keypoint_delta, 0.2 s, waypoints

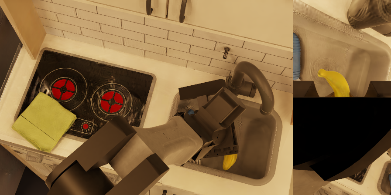R 179 928 232, 44 85 28, 88 -47 3, 24. Camera 915, 0 93 36, 100 0 0

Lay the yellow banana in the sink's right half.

R513506504526488502512490495
